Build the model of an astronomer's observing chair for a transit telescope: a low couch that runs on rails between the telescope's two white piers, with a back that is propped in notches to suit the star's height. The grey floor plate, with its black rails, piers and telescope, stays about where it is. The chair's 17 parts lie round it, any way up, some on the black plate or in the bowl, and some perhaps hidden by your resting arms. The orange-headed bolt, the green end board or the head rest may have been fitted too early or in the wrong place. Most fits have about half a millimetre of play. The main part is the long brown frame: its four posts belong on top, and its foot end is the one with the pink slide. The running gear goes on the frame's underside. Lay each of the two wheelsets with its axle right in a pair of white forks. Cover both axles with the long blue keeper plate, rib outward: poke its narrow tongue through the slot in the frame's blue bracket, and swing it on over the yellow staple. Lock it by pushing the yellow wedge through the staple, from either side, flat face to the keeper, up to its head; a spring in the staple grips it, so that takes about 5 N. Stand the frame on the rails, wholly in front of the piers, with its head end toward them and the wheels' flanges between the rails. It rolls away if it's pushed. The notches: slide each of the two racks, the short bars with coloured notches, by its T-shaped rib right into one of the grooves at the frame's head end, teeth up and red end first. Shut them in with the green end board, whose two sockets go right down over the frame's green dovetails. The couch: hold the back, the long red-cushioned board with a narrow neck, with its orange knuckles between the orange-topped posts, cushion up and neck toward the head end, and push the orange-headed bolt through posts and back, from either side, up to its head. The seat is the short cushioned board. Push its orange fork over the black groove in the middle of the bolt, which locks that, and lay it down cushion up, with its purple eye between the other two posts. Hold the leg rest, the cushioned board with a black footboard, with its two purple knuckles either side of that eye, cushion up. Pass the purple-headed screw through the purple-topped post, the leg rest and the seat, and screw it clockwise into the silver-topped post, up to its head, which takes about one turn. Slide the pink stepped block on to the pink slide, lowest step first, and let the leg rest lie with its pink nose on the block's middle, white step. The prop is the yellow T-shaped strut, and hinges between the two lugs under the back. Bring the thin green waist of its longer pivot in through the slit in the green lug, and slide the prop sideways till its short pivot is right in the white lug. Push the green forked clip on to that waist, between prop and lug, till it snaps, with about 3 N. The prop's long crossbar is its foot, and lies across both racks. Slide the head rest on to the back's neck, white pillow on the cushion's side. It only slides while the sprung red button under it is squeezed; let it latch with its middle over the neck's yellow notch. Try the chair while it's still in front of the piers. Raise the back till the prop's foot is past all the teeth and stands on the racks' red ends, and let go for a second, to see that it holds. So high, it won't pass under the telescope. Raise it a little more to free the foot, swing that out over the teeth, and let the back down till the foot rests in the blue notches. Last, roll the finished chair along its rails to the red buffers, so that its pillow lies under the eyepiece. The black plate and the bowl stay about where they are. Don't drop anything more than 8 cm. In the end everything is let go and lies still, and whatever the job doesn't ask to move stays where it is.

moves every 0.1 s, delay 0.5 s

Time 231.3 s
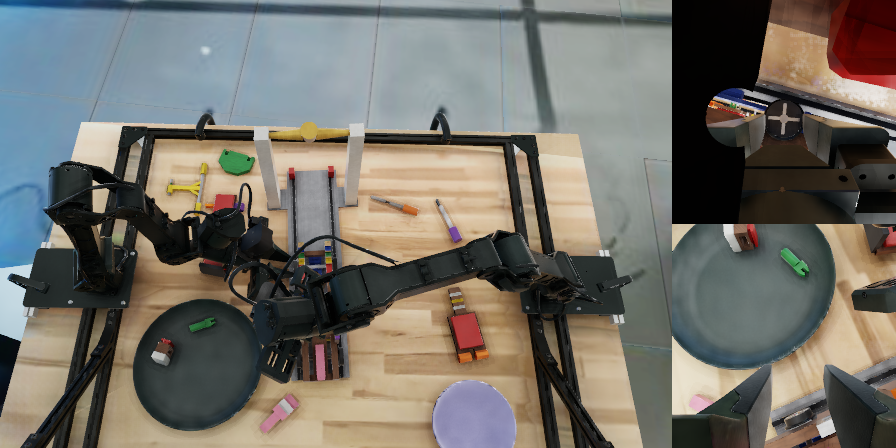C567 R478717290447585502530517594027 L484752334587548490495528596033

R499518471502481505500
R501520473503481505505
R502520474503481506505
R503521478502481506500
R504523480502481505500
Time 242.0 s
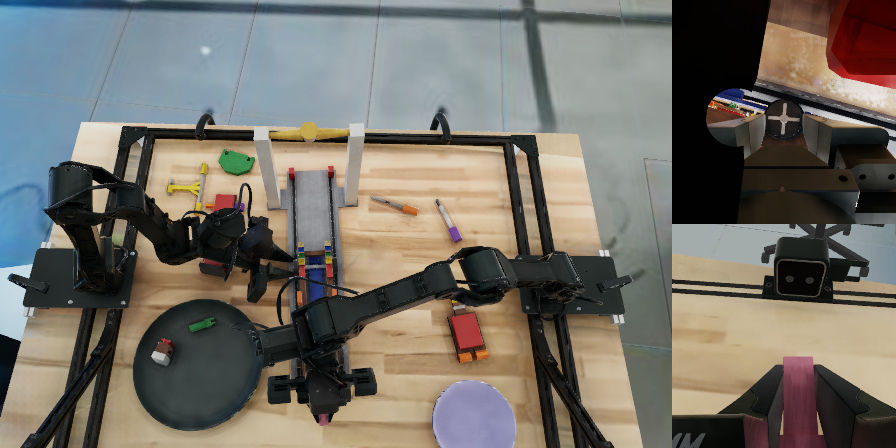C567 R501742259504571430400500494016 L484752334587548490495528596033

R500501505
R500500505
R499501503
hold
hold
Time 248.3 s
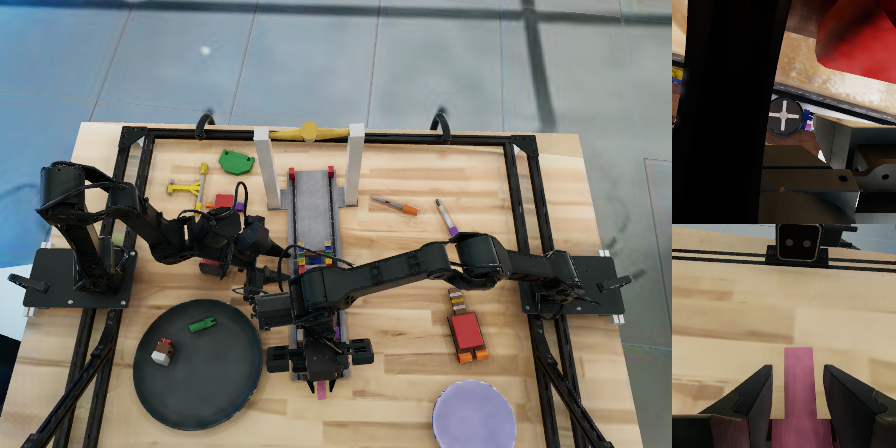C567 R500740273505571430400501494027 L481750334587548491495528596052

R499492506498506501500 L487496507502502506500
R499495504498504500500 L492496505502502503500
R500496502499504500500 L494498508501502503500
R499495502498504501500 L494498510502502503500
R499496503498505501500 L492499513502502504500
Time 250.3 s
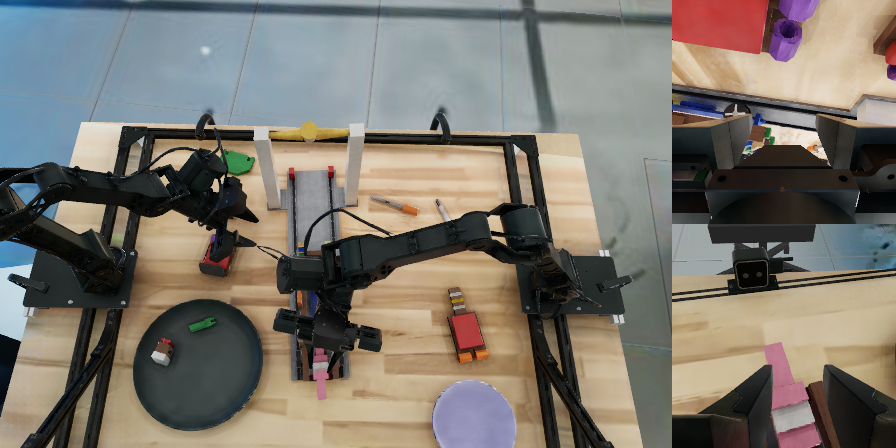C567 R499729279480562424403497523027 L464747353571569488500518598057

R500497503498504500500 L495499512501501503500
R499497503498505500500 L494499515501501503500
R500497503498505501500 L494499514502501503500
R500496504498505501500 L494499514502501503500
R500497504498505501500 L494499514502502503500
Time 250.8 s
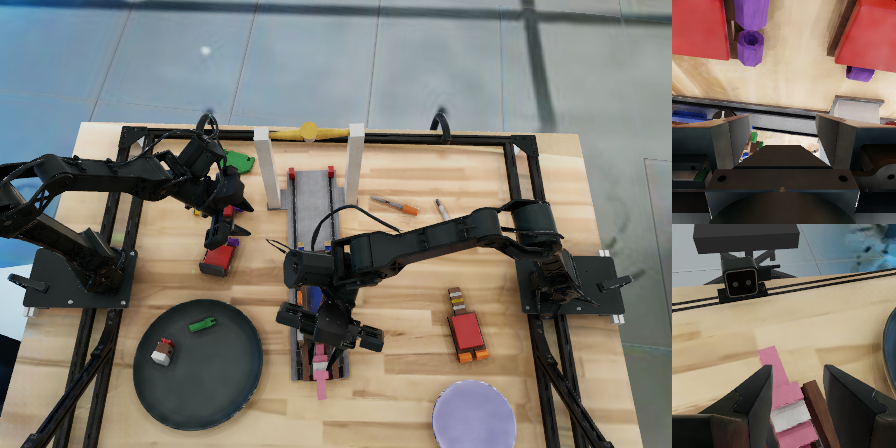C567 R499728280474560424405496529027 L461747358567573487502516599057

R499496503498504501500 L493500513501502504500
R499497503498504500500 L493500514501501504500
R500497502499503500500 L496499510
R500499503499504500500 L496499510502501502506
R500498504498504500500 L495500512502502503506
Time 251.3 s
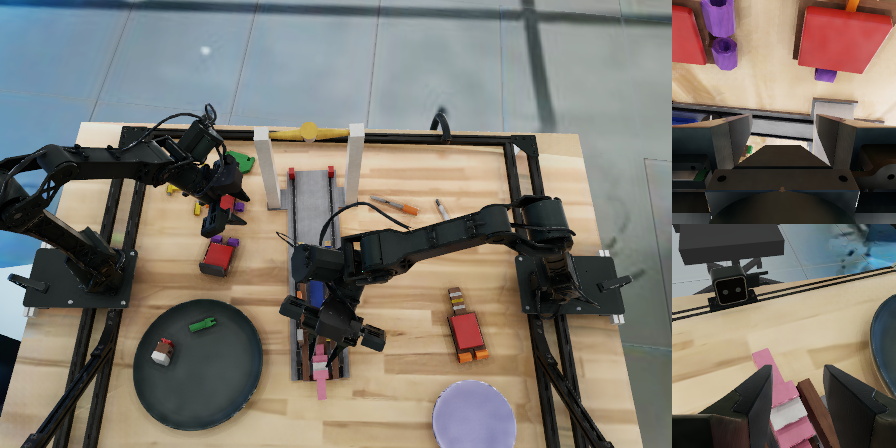C567 R499726282467556424408496538027 L458746365563577487503514599057

R499498504498505501500 L494499515502502504500
R499497504498505501500 L494499515501502504500
R499497504498505501500 L494500515501501504500
R500497504498505501500 L495500514502502504500
R499497504498505500500 L494499514502502504500
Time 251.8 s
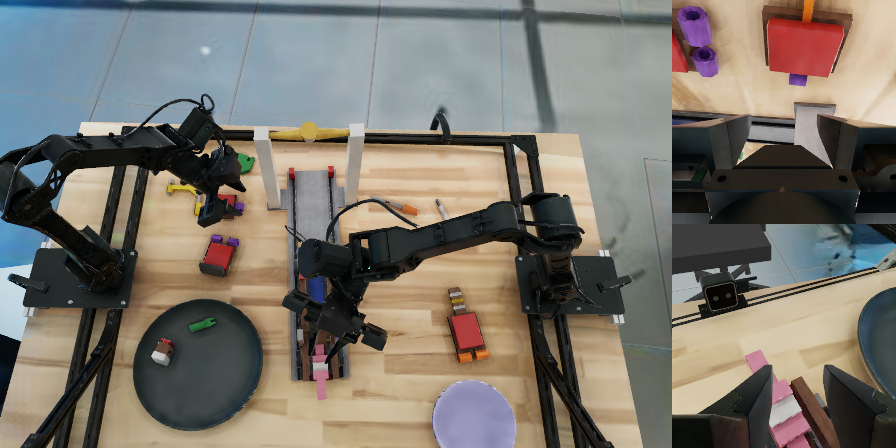C567 R498725283461554425410496544027 L455746371558580487505512599062

R500498504498505500500 L494499514502502504500
R500498503499503501500 L497499510501501502500
R500499504499503500500 L497500510501501503505
R499498505498505501500 L496499513502502504505
R499497504498505501500 L496499514502502505500
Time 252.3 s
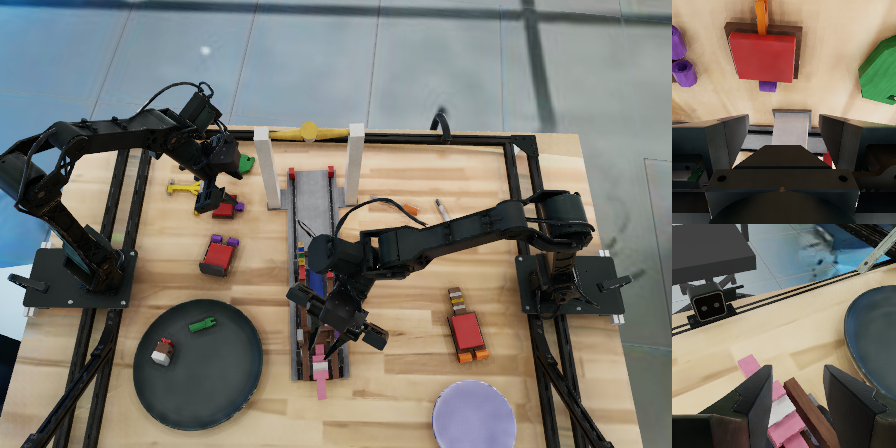C567 R498724285454551427414497551027 L453746378552584487508510599062

R499497506498506501500 L496499515502502505500
R500497505498505501500 L496500515502502506500
R499498505497506501500 L495499515503502505500
R499498505497506501500 L495499515502502505500
R499498503499504500500 L497499509501502503500
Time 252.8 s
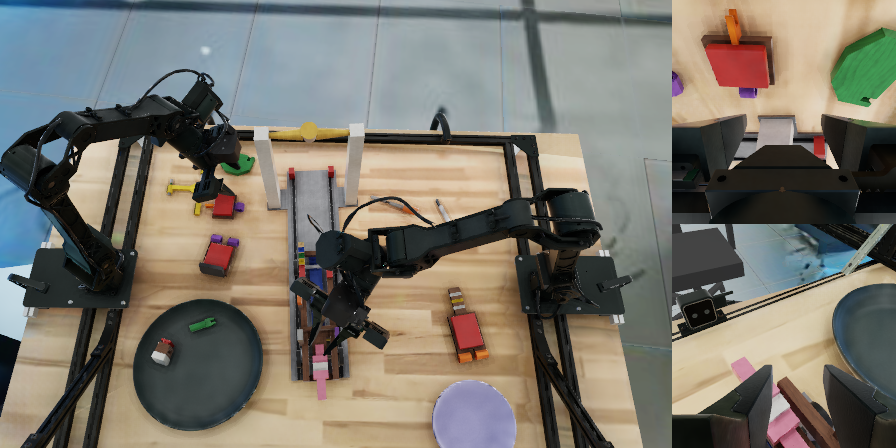C567 R498723287448548429419498558027 L451746384547588488510508599067

R499497505498505500500 L498499510502502505500
R499497507497507501500 L499500513503503507500
R499496508496509502500 L499499516503504508500
R499497508496509502500 L498499515503504508500
R499498506497506501500 L499499511502503506500
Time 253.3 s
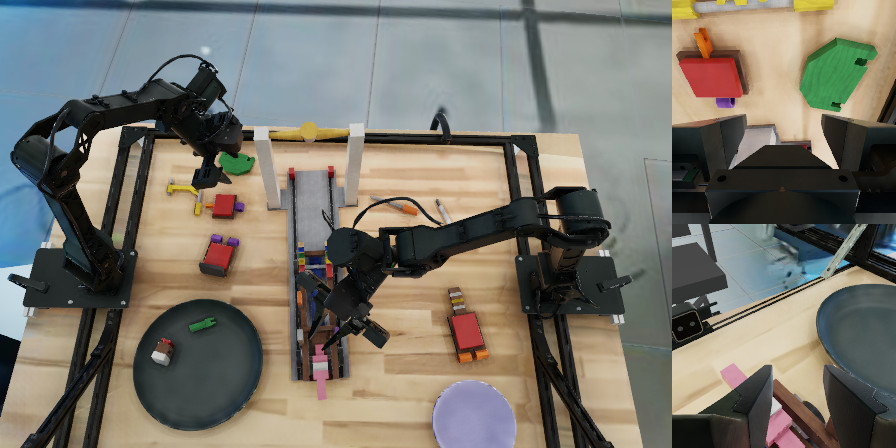C567 R497722289442545432424499565027 L449745390539592489513506599067

R499497509496509501500 L501501510503503509506
R499496514494514502500 L503502511505505513506
R499497513495513502500 L503502509504505512500
R499498512495512502500 L503504504504505512500
R498498514494514502500 L504508501504505513500
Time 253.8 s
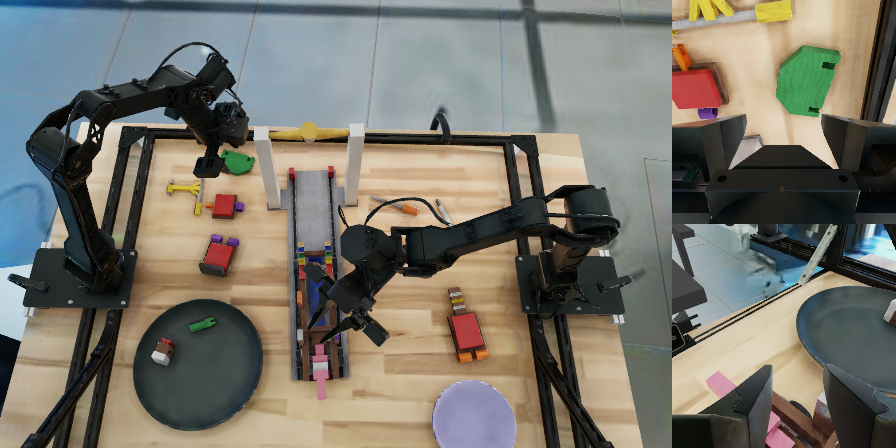C567 R497720292433540438433501574027 L448745397527596492518503598067

R498498512494512501500 L504507500504505511500
R499498512494512501500 L502502500502502505500
R499498514494514502500
R499499512495512502500
R499499512495512502500
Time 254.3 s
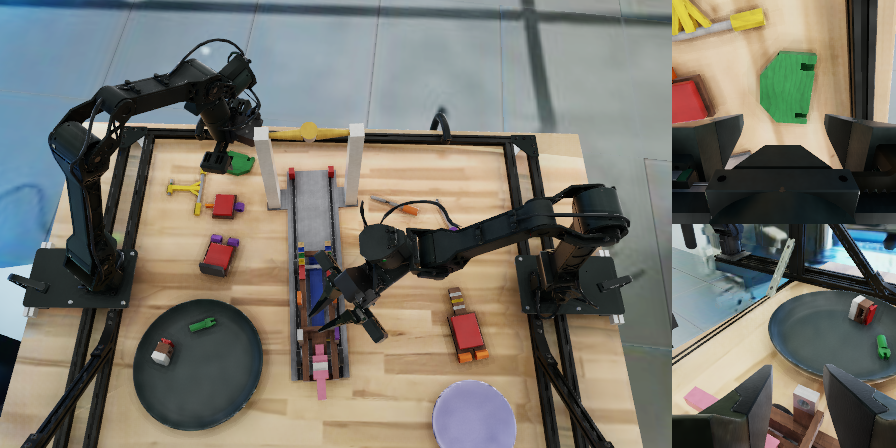C567 R496719298419533452451506587027 L450747400506600498527500596072

R499500514494514503500
R499500513494513502500
R499501512494512502500
R499503514494514502500
R499501513495512502500
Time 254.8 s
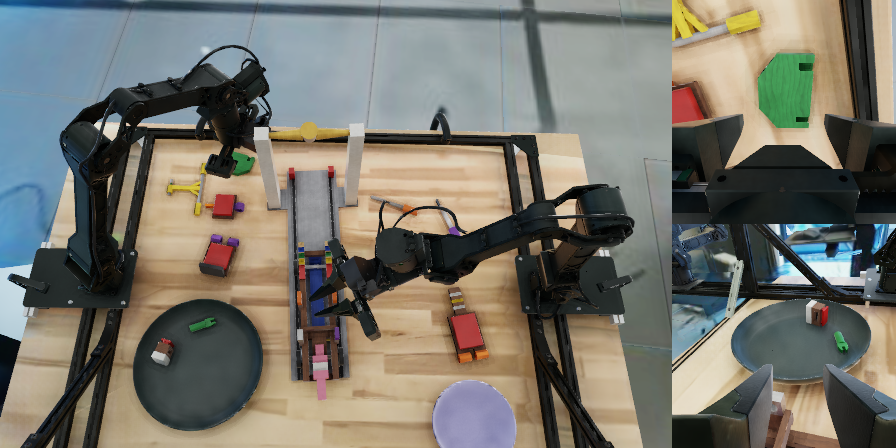C567 R496719304410527466468512594027 L451748400501600499529500596072

R500502512495512501500
R499502513494514502500
R499503512494512502500
R500502513494512502500
R499503514494514502500
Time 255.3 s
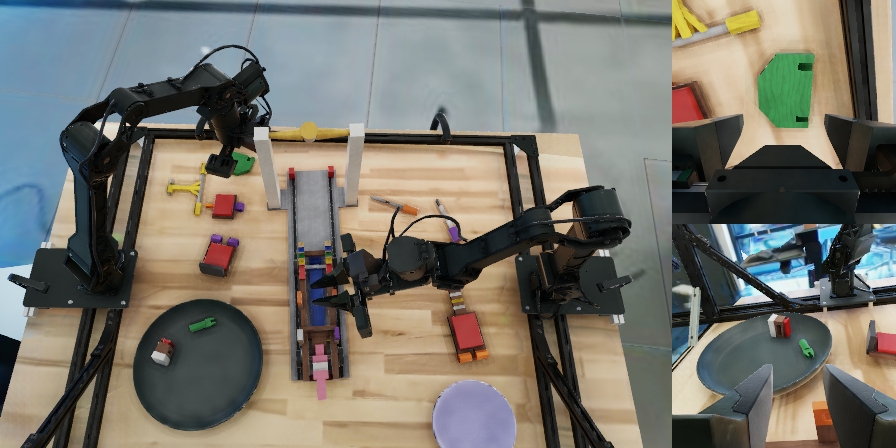C567 R495719311403521487492521597027 L451748400501600499529500596072

R500502512495513502500
R500501511495512502500
R499501511494512502500
R499503513494513502500
R499502511495511502500
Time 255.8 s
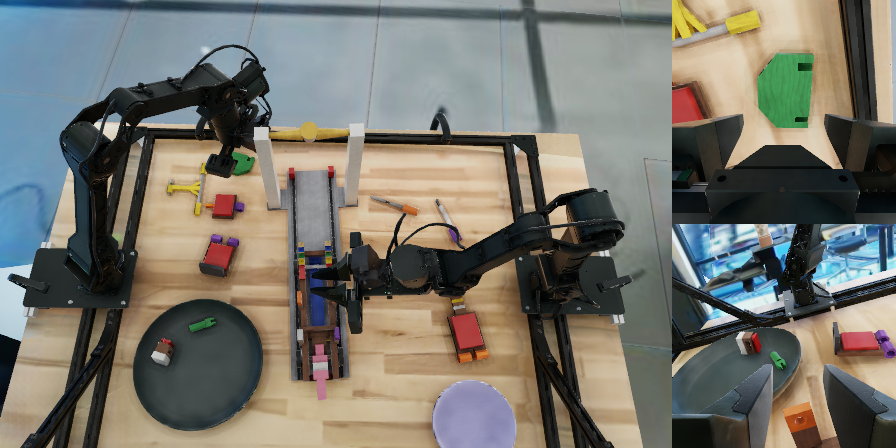C567 R495720317402517507512529595027 L451748400501600499529500596072

R500502510496510501500
R500501509496510501500
R500501508496509501500
R500501508496508501500
R500501507496508501500
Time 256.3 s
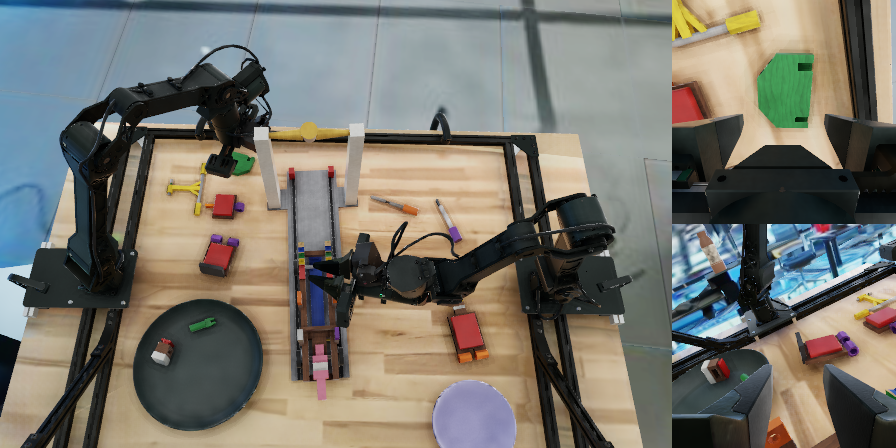C567 R494721322405515526529538588027 L451748400501600499529500596072

R499500506497507502500
R499500506497506502500
R500500506498506501500
R500501506498506500500
R500500506497507501500
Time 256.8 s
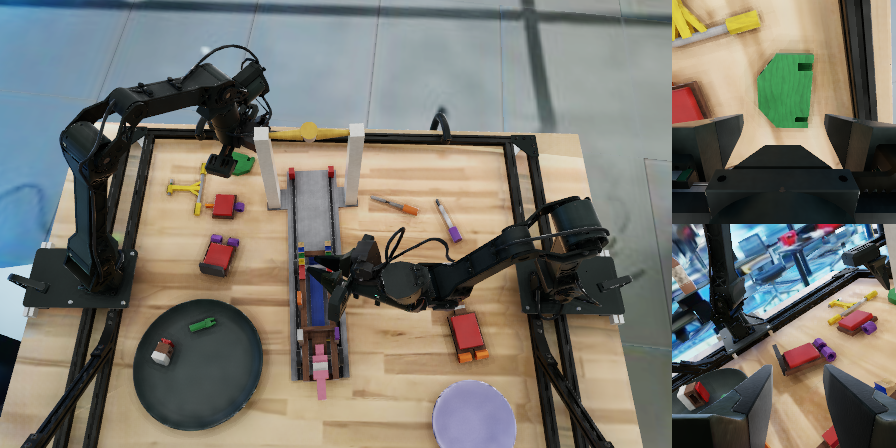C567 R494721326409515539541543580027 L451748400501600499529500596072

R500500505497506501500
R500499505497506501500
R500500506497506501500
R500500505497506501500
R500500505497507501500
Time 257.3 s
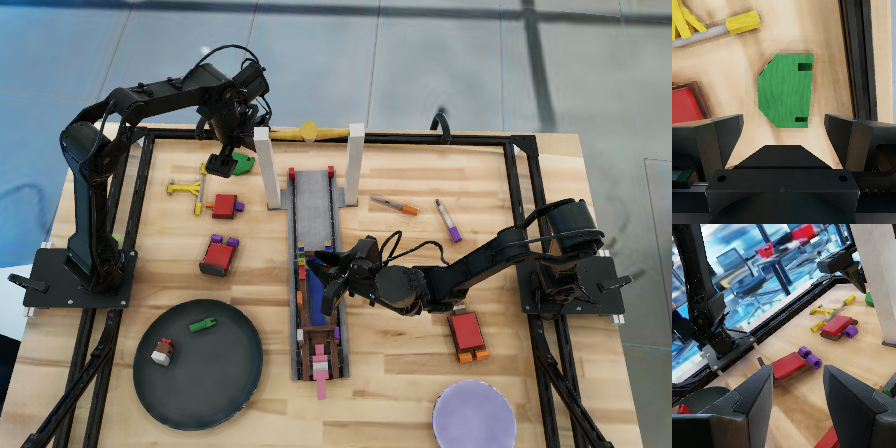C567 R494722329413515548549547573027 L451748400501600499529500596072

R500499504498505501500
hold
hold
hold
hold
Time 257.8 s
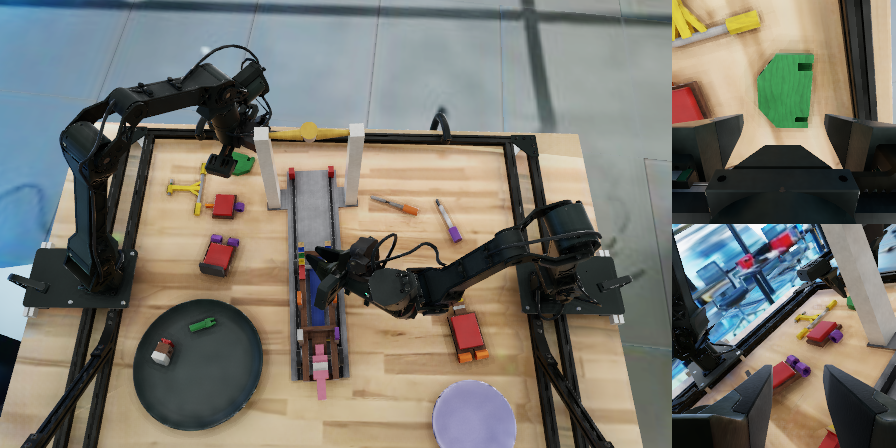C567 R494721331419516556555551566027 L451748400501600499529500596072

hold
hold
hold
L501504500
L501507501
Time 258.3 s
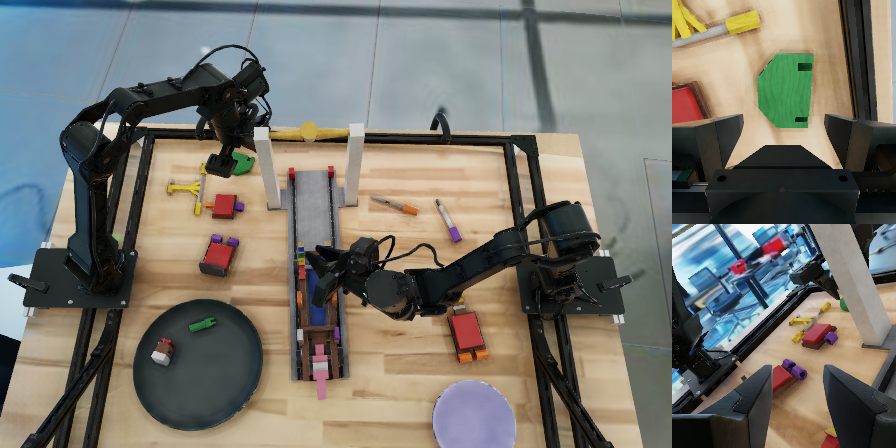C567 R494721332420516558556552564027 L451748400501600499529500596072

L500508500
L499508500
L499507500
L500507500500501500500
L500506500
L500505500
L500505500
L500506500
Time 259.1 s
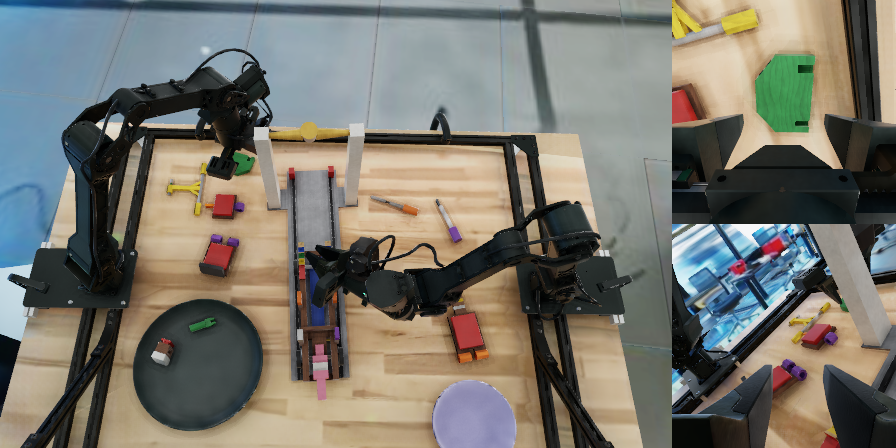C567 R494721332420516558556552564027 L451751400502600499529500596072

L500506500
L499506500
L500505501
L500506500
L500506500
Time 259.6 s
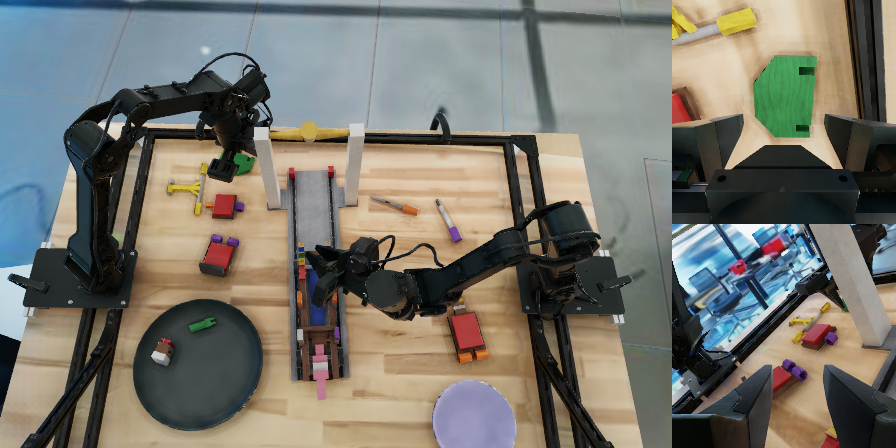C567 R494721332420516558556552564027 L451754400502600500529500596072

L500505500
L500503500500500501460
L499502500500500501460
L500501500500500500460
L499501499500500500460
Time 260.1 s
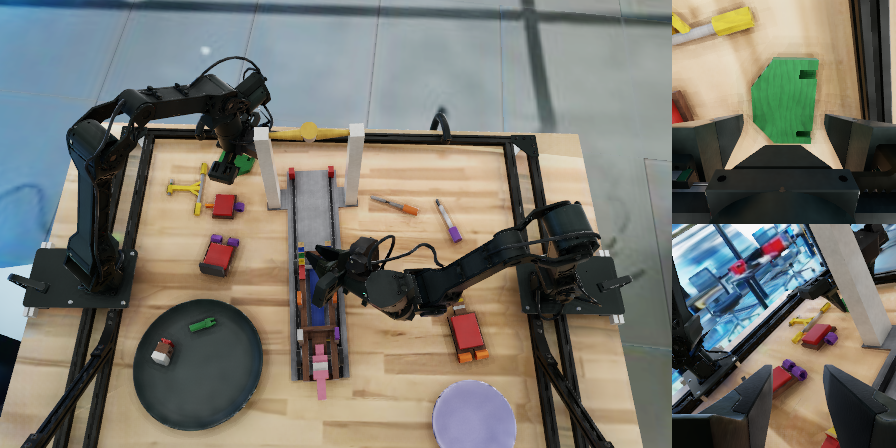C567 R494721332420516558556552564027 L451756400502600500529500596072

L500501500500500500460
L500500500500501500460
hold
hold
hold
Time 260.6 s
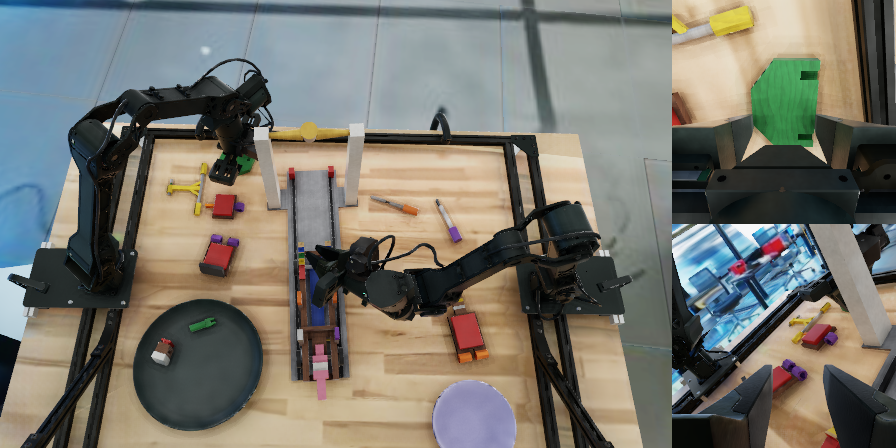C567 R494721332420516558556552564027 L451757400501600500529500596053

hold
hold
L500494499
L500488500
L500485500
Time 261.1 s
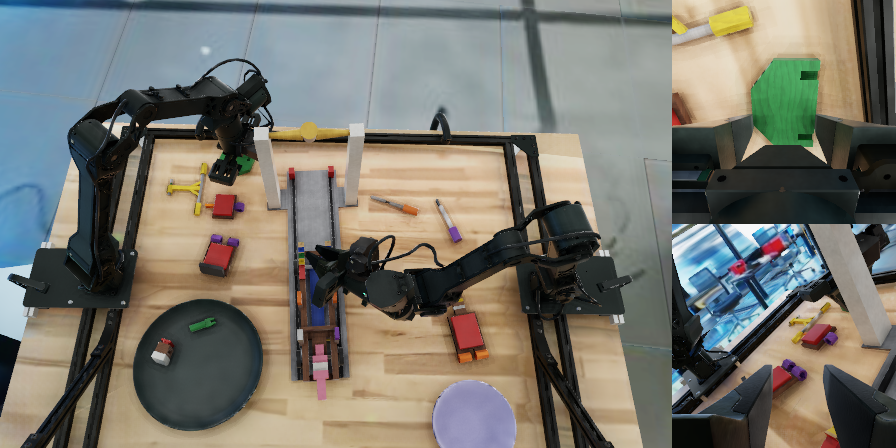C567 R494721332420516558556552564027 L451757400502600500530500596053

L500488500
L499489497498493496490
L497490495497485492490
L497490492496483490490
L497490490496485491490
L498493491497489493490
L497494491498490494490
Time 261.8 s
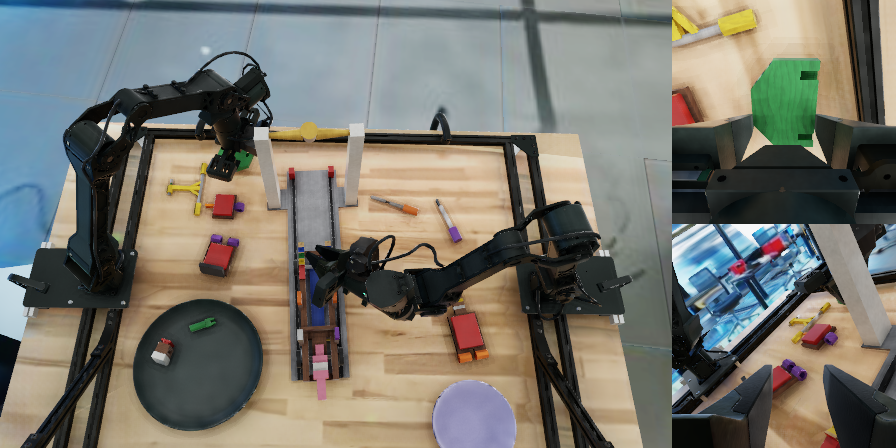C567 R494721332420516558556552564027 L450751400503600499528500596053

L498492489498489494490
L498492487497488493490
L499494493498492496490
L499496492498493496490
L499494489498492495490
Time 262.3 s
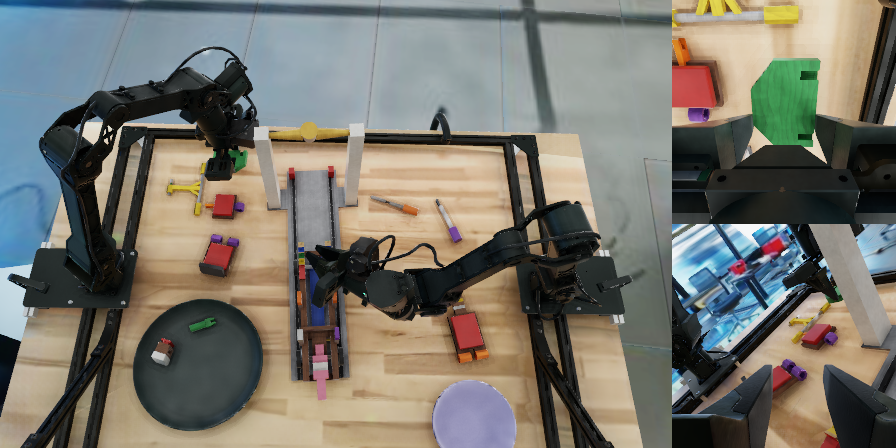C567 R494721332420516558556552564027 L449747395517598496504503600053

L499493486497490494490
L500494490498492495490
L500494489498492495490
L500493488498491495490
L500493487498490494490
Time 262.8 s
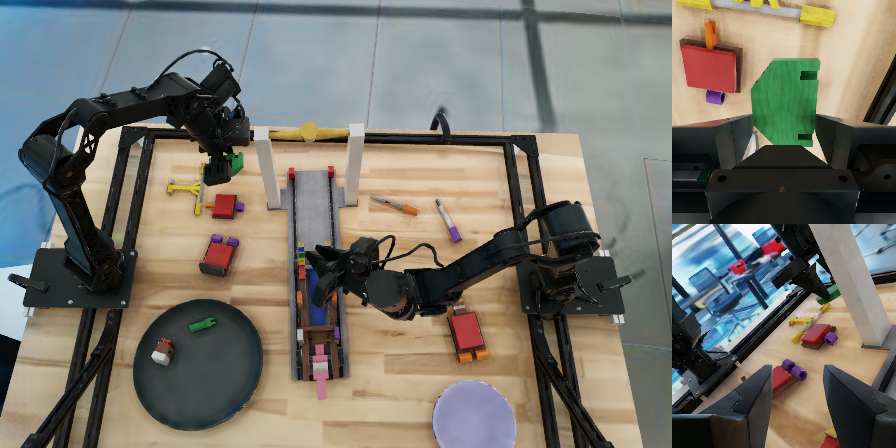C567 R494721332420516558556552564027 L448743390526596496488507599053

L500494487498492495490
L500495488498492495490
L502494488498491495490
L502494487498490494490
L501494488498491495490
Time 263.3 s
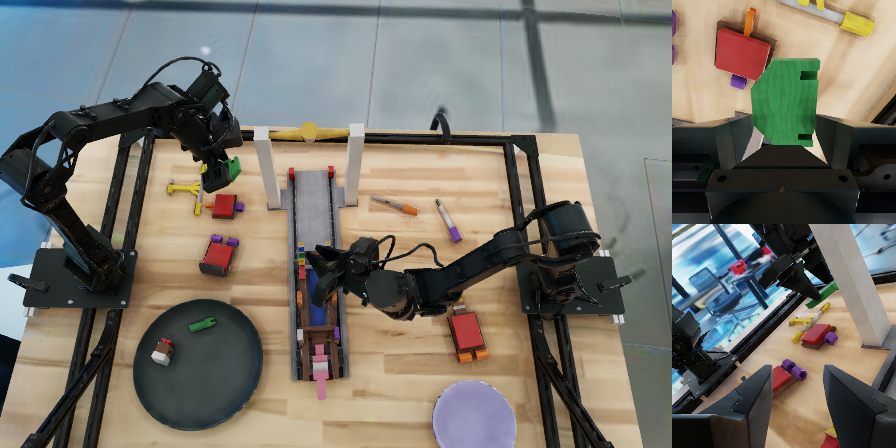C567 R494721332420516558556552564027 L448740385535594498474512596053

L502494487498492495490
L503494486497491495490
L504494486497490494490
L503495488498491495490
L503495488498491495490
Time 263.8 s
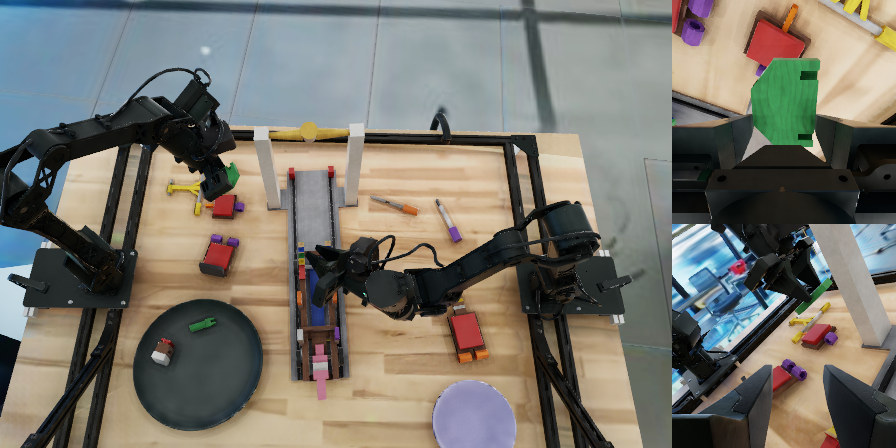C567 R494721332420516558556552564027 L448737378543590501461518590053

L504495488498491494490
L505496488498490494490
L505496489498492495490
L505496488498492495490
L505496488497491495490
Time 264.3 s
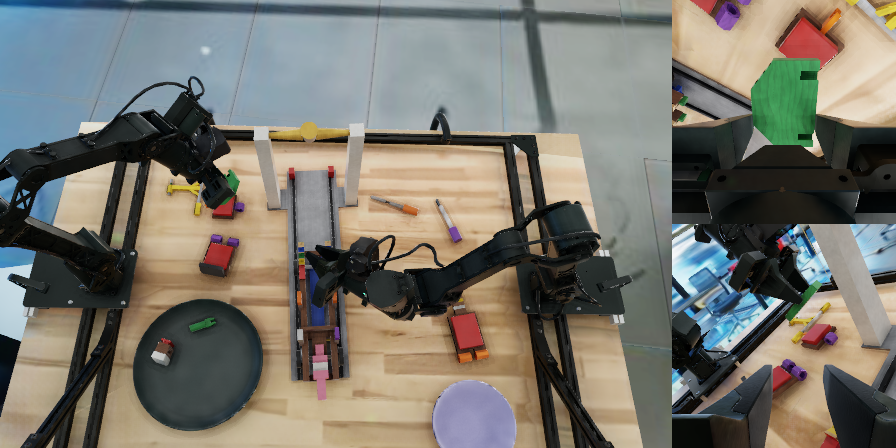C567 R494721332420516558556552564027 L450734372550587505449525583053

L506496487497490494490
L506496490498491495490
L507497491498491495490
L508497490498491495490
L508497488497490494490
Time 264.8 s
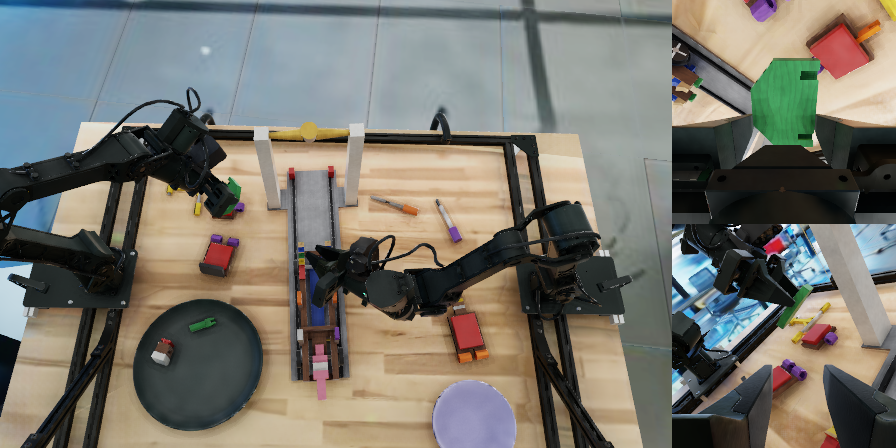C567 R494721332420516558556552564027 L453732366557582509440533573053

L507497490498491495490
L508498491498491495490
L510497491498491494490
L510498491497490494490
L508498492498492495490
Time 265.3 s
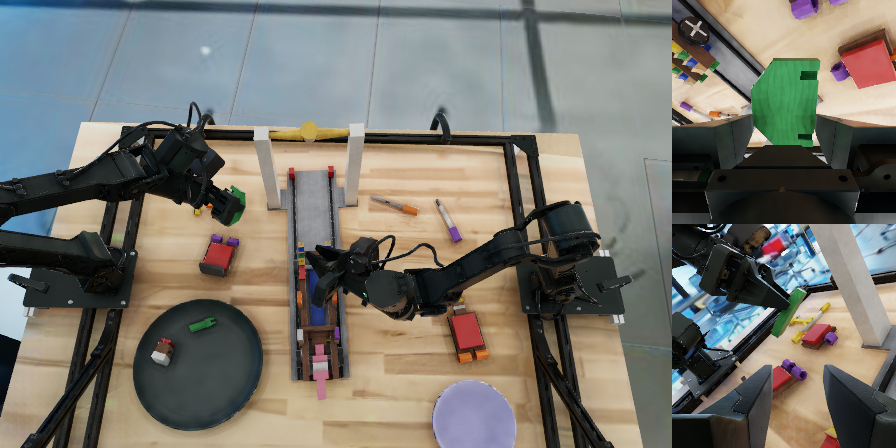C567 R494721332420516558556552564027 L456730361561577516432541561053

L508499492498491496490
L510499492498490495490
L511498491497490494490
L509499493497492495490
L510499493498492495490
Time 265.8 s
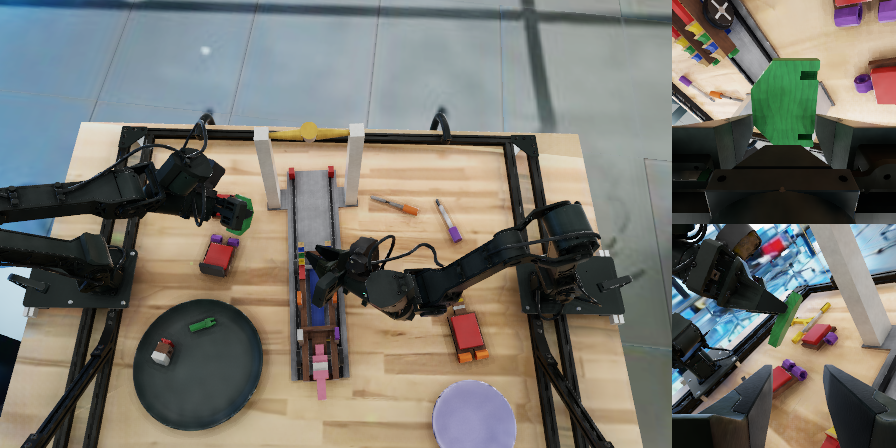C567 R494721332420516558556552564027 L460729356565573523428549549053

L511500493498490495490
L512500493497489494490
L510498494497491495490
L510498493498492495490
L511499494498491495490
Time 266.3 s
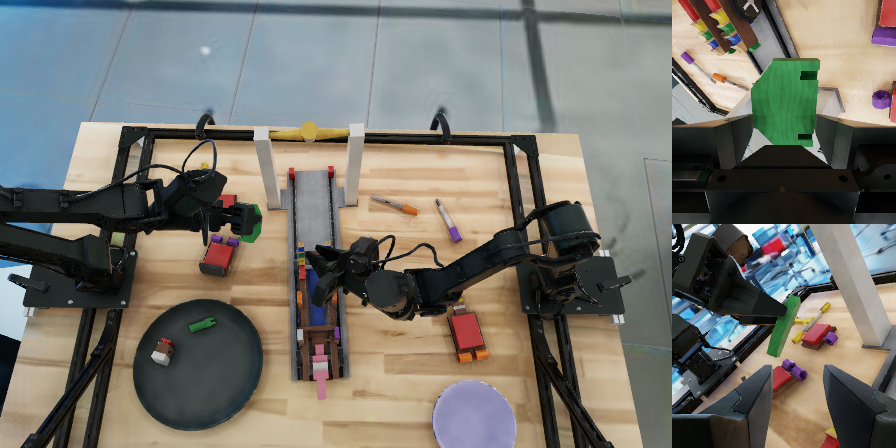C567 R494721332420516558556552564027 L465728352566568531425556536053

L512500493497490494490
L510500494498492495490
L509499495498492495490
L510499495498491495490
L510499495498490495490
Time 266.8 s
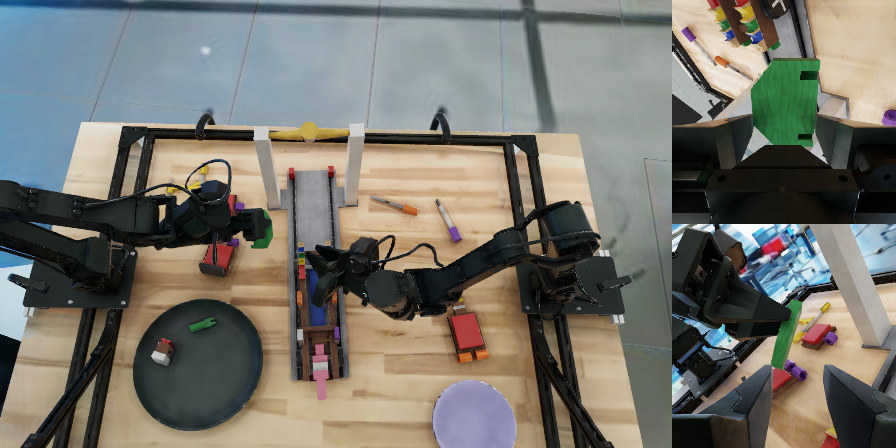C567 R494721332420516558556552564027 L470728349566564539426563522053

L510498495498491495490
L506499497499495497490
L505500497499495497490
L506499496498495497490
L507499495498494496490
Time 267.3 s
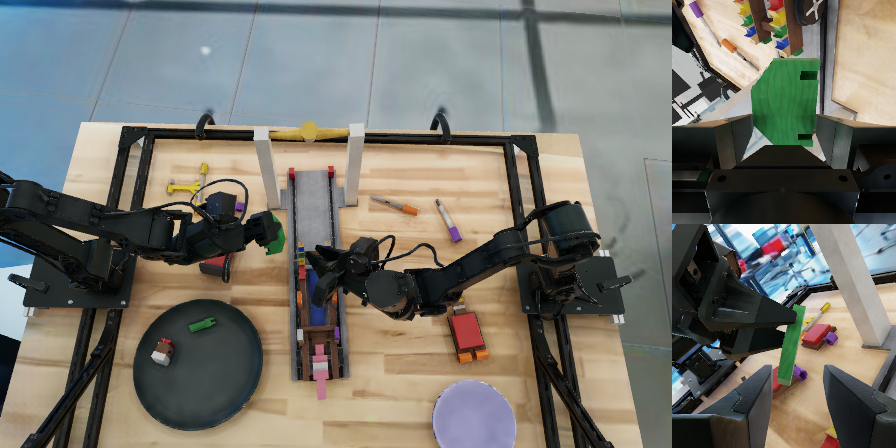C567 R494721332420516558556552564027 L476728346565560548429570508053

L506499496498494496490
L505500497499494497490
L505499497499495497490
L503500498499496498490
L504499497499497498490
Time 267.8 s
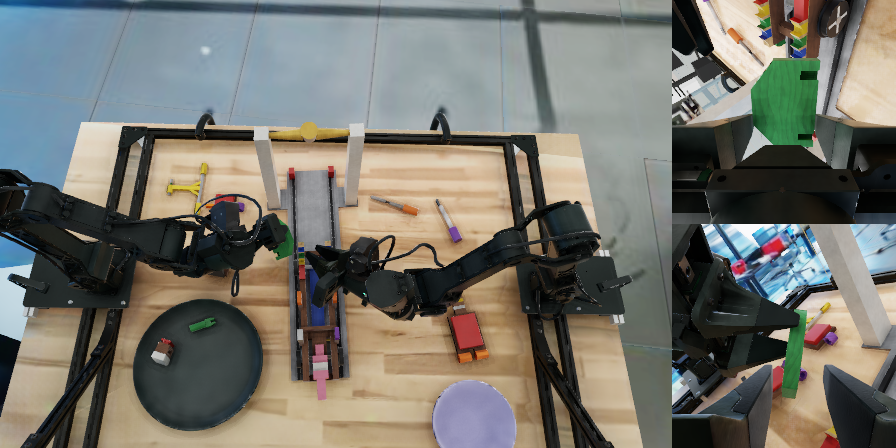C567 R494721332420516558556552564027 L479727344563557552433574499053

L504499496499496498490
L503499497499496498490
L503499497499496498490
L504498497499495497490
L504499496499496498490
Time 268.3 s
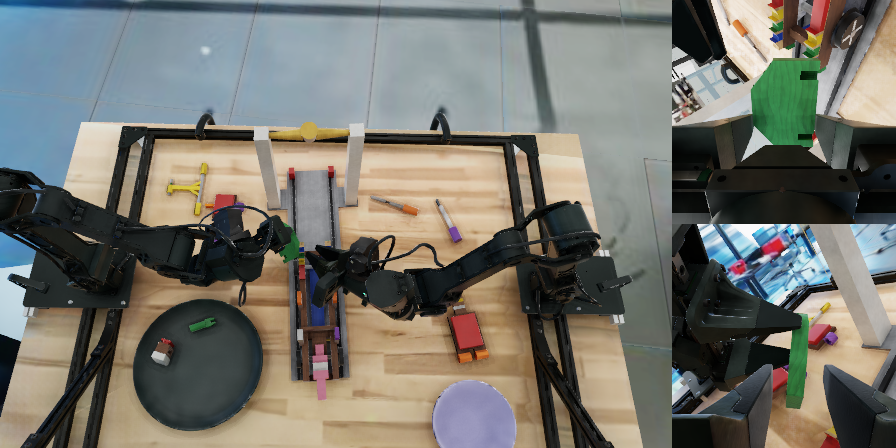C567 R494721332420516558556552564027 L481727342561555556436577493053

L503499497499496497490
L503499497499496497490
L502499497499496498490
L502500497
hold
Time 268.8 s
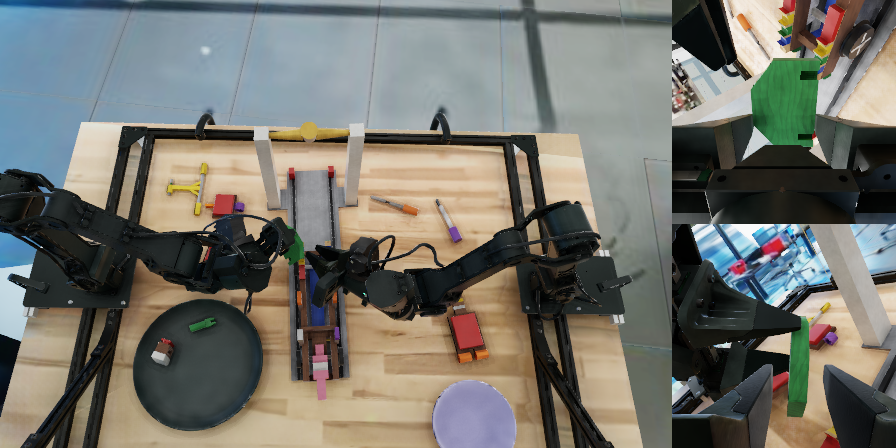C567 R494721332420516558556552564027 L483726340559554560440579487053

hold
hold
hold
hold
hold
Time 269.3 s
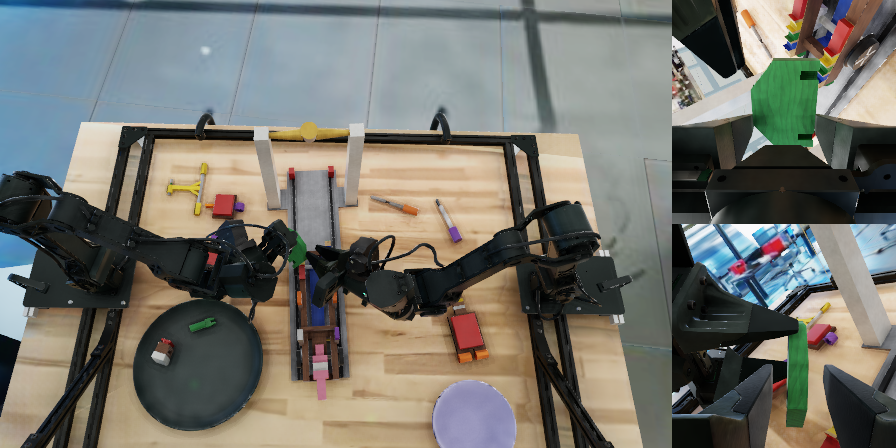C567 R494721332420516558556552564027 L484726339558553562443580484053

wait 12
R495504503499501500500
R490506506498502500500
R492504505
R493502505
R492502506
R492501506
R495500503
R496500503
R496500503
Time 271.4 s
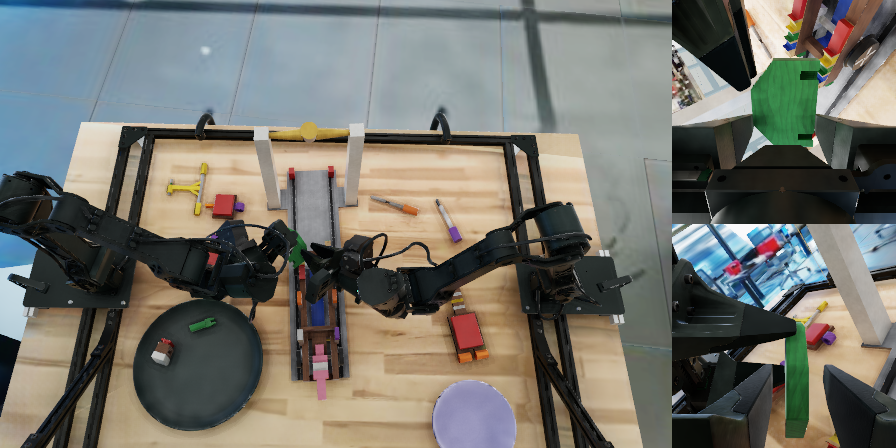C567 R491723334421517559558554562027 L484726339557553562443580484053

R495500503
R495501503
R496501503
R496500503
R497500502
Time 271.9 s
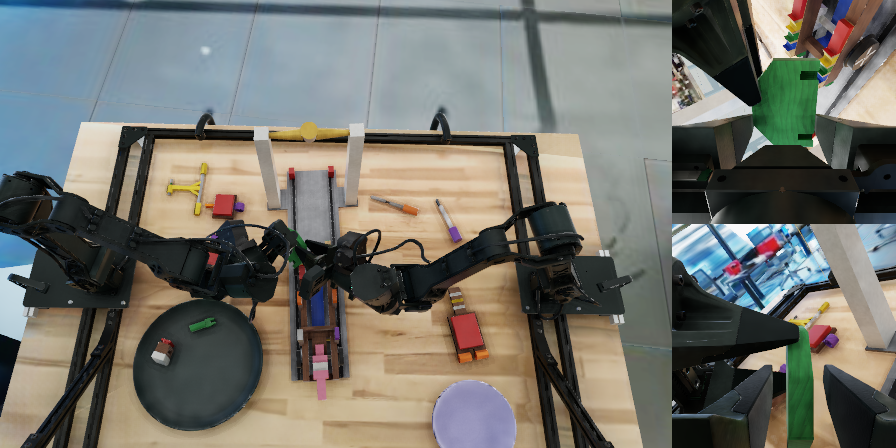C567 R488723336421517559558554562027 L484726339557553562443580484053

R499501501500500500472
R499500501500500500472
R500500500500500500485
R500500500500500500488
R500500500500500500488
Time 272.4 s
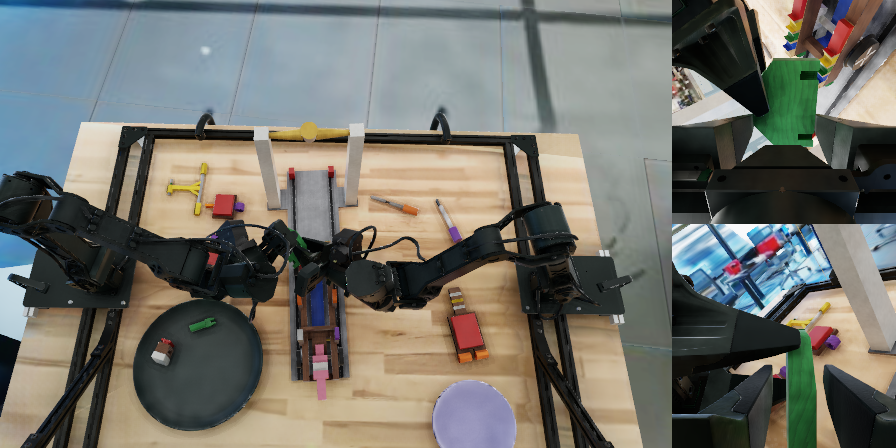C567 R486724337421517559557554562027 L484726339557553562443580484053

R500500500500500500488
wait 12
L500499500500500500514
L500500500500500500514
L500499500500500500512
hold
hold
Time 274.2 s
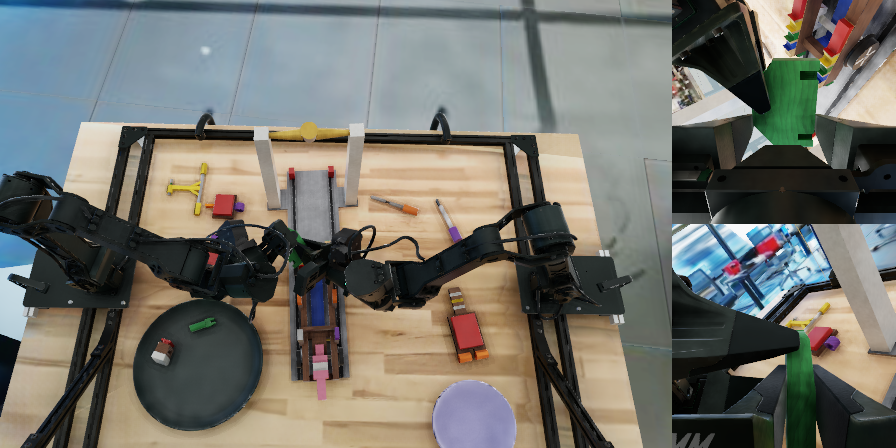C567 R486724337421517559558554562013 L484726339557553562443580484054

hold
hold
hold
hold
hold
